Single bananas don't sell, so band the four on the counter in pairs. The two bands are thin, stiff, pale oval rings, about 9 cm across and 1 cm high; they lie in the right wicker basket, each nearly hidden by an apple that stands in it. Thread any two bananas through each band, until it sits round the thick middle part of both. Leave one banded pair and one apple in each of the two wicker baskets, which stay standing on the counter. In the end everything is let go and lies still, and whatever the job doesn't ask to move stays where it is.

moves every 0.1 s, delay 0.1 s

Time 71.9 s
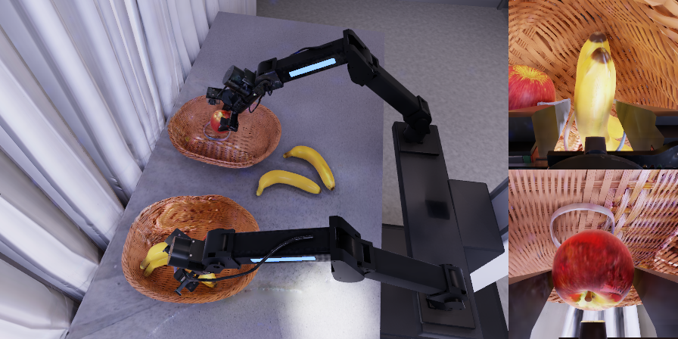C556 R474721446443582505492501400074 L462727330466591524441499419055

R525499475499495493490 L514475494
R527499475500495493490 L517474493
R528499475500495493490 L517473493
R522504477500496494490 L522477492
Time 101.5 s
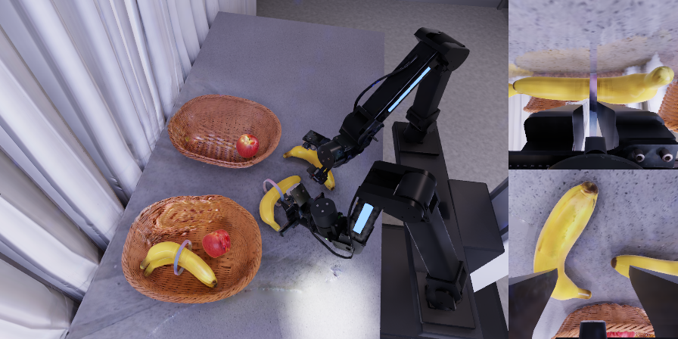C556 R549724402469592523436498423071 L521729378439542567426500432008

R512497511503522501500
R509496510503516501500
R507496509503513501500
R507496508503513501500
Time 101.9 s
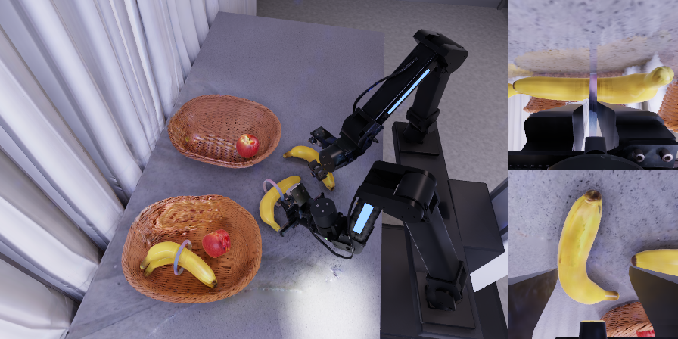C556 R553724404477593530418498443071 L521729378439542567426500432008

R508497508504514501500
R507497508504511500500
R506496508504510500500
R507496508503511501500
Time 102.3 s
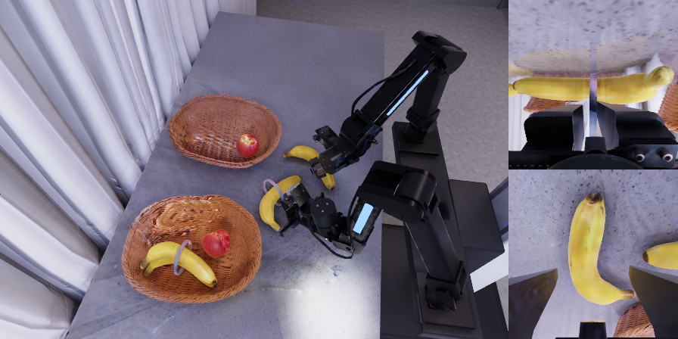C556 R556724405482593533411499455071 L521729378439542567426500432008

R505496507503507501500
R503497506503504500500
R503497505503501500500
R502497505503501500500
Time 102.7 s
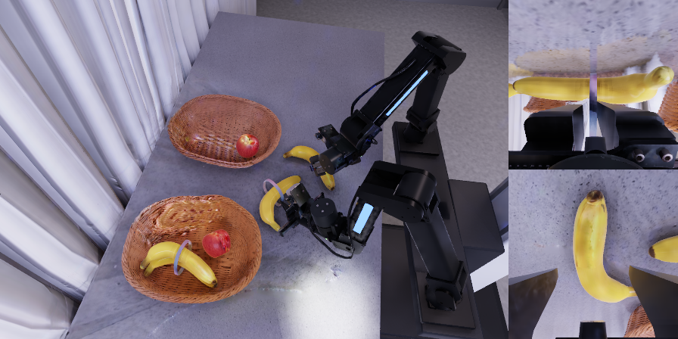C556 R557724405484593534408498462071 L521729378439542567426500432008

R502497505503501500500
R502497505503500500500
R501497504
R500497503
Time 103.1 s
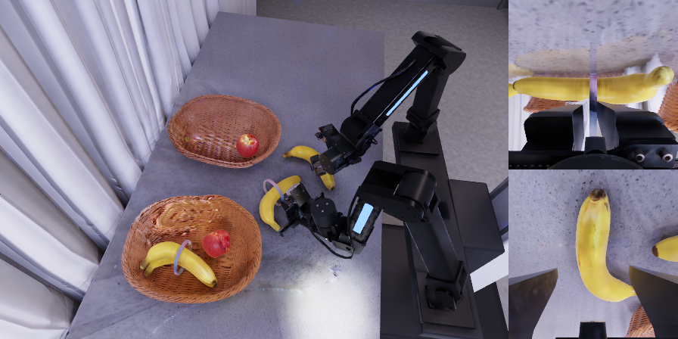C556 R557724406485592535407499463071 L521729378439542567426500432008

R500498502
hold
hold
hold
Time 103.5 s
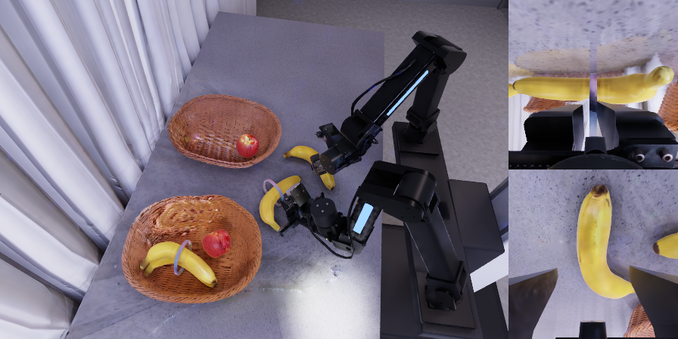C556 R557723407484592537407499462071 L521729378439542567426500432008

R499508502
R498516504
R496528506
R494534508
R494531507
